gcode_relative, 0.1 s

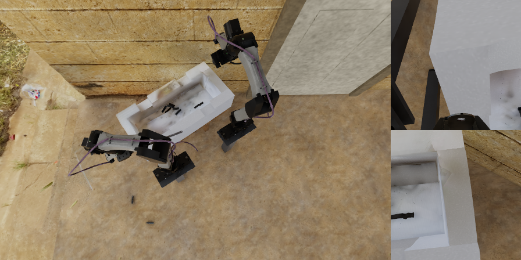R 270 -261 748, 45 -3 -89, -4 -100 1, 87. L 153 339 599, -3 -29 -96, 99 -12 1, 11. Camera -211 201 1585, 27 -17 -95, -54 -84 0

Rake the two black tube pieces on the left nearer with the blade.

T1 G91 G1 X0.0 Y0.0 Z0.0 A0.0 B0.0 C0.0 S87.5
T2 G91 G1 X0.3 Y-14.9 Z-2.8 A-0.4 B0.3 C0.7 S0.0
